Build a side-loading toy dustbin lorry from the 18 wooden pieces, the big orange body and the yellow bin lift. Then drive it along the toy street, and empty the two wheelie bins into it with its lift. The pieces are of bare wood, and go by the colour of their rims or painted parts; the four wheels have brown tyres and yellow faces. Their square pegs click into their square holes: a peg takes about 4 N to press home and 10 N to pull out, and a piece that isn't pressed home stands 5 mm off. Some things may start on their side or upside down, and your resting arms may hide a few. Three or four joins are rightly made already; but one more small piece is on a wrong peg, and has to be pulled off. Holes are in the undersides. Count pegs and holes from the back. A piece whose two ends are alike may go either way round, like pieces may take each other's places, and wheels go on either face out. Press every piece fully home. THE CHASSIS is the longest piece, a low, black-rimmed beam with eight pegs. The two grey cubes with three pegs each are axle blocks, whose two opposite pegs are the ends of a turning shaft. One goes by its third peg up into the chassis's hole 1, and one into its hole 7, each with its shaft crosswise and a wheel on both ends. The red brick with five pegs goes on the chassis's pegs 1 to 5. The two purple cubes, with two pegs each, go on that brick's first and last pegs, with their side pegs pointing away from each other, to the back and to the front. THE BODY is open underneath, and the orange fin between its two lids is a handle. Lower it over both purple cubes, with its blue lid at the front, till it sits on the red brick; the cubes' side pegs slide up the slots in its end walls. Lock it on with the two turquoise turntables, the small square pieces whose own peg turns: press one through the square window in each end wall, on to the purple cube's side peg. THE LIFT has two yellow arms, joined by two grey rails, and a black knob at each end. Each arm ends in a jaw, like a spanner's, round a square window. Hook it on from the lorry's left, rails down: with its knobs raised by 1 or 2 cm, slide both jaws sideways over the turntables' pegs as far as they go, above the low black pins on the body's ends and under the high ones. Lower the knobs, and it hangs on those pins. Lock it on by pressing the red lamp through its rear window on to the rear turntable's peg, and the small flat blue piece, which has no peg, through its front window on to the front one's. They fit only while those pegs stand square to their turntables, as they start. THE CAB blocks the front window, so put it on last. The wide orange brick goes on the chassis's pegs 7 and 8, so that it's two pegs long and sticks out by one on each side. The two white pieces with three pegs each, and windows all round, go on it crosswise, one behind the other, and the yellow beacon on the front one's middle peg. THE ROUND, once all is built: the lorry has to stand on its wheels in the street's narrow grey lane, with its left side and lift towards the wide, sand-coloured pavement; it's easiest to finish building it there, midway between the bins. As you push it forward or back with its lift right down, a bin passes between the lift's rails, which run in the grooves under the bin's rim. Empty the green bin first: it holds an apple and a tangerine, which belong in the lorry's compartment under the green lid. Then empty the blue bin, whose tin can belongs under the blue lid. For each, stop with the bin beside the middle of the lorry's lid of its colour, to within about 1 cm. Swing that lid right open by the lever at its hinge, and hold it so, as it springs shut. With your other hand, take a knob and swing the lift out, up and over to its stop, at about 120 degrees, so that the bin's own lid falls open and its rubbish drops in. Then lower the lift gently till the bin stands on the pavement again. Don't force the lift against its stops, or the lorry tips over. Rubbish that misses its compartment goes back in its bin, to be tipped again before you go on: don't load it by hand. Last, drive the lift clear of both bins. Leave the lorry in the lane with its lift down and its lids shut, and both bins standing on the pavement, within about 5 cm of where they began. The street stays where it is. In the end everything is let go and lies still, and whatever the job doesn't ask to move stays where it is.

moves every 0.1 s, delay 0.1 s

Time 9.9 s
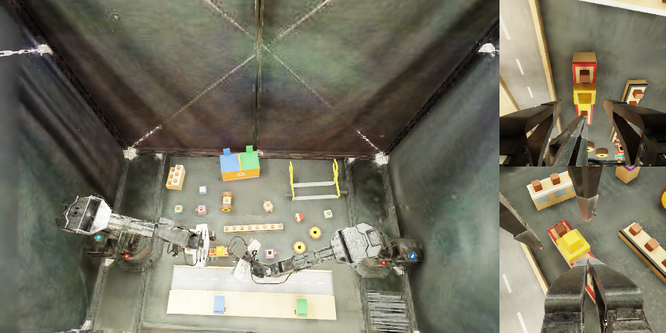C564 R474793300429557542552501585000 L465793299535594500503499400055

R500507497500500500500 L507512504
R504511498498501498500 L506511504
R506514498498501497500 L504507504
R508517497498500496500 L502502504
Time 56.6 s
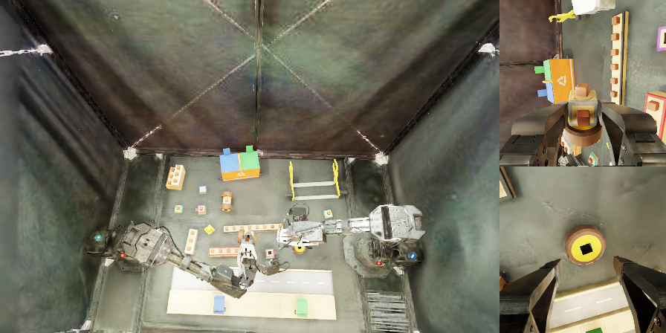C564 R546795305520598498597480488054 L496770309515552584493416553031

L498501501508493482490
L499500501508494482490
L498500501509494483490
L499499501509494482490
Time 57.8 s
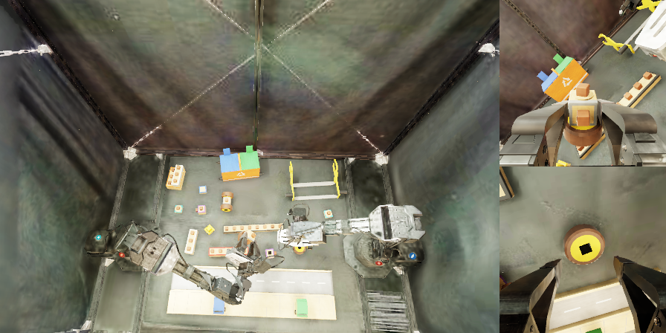C564 R546795304521598499597479488054 L497770310522522595425442531031

L499498498506499486490
L498499499506500489490
L498499499505501494490
L498498499503501498490
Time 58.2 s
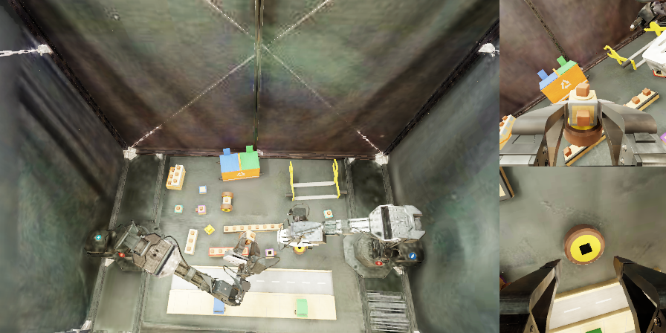C564 R546795304521598499597479488054 L497770311523515596416453527031

L499498499503501500490
L498499498503501500490
L499499498503501501490
L499498499
L499498499
L499498498
L499498498
L499498498
L499498499
L499498499
L499498499
L499498498
L499498498
L499498498
L499498499
L499498498
L499498498
L500498498
L499498499
L499498499
L499498498
L499499498
L499498498
R501509501500501499500 L499498499
R499516500500502500500 L498497500
R501520500 L499498498
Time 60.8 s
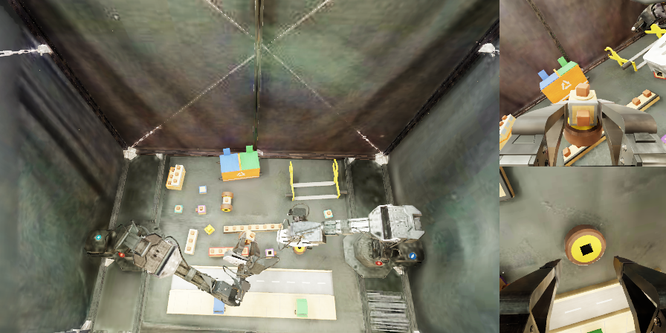C564 R546797305520598499597480488054 L497770311523514596416453527031

R502518499 L499497498
R506512498 L500497498
R507506498 L499498498
R507505498500500503500 L499498498
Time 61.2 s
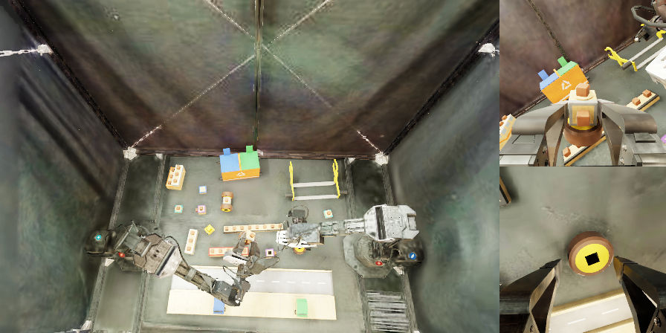C564 R546802305520598499597480487054 L497770311523514596416453527031

R506505498500500506500
R502506499501500511500 L499498498
R501506499502500514500 L499499498
R500506499502500513500 L499498498
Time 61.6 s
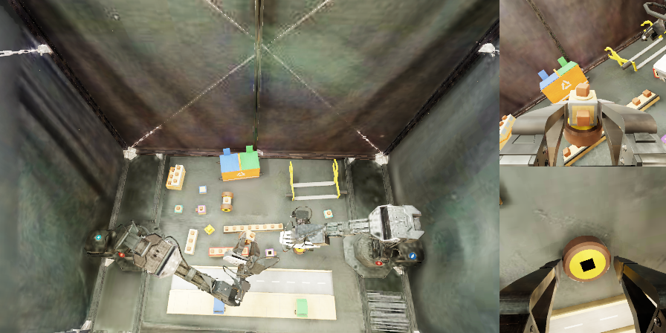C564 R547804304510600500599490486054 L497770311523514596416453527031

R500505498501499512500 L499498498
R501503499501499507500 L499499498
R501501498500499503500 L499498498
L500498498
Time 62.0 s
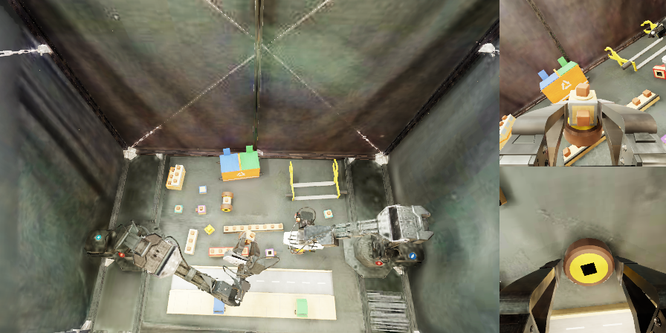C564 R547805304500600501599500487054 L497770311523514596416453527031

R502500499 L499498498
R502500499500500500460 L499498499
R502500499500499500460 L500498498
R502501498500500500460 L499499498
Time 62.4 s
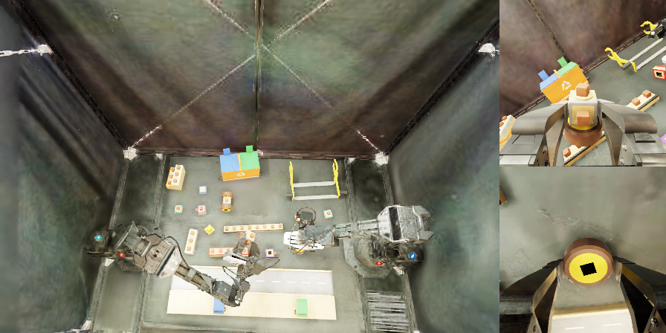C564 R547805304500600501599500487051 L497770310523514596416453527031

R502500499500500500460
R502500499500499500460
R499489499500499501490
R497478499
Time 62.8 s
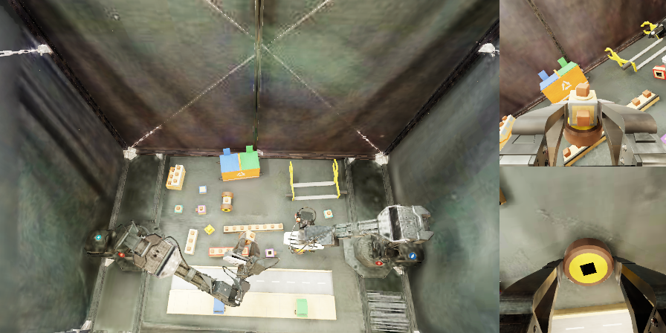C564 R547804304500600501599500486051 L497770310523513596416453527031

R488467498498502505490
R480461498497504508490
R468457497496507513490
R460455497495509516490
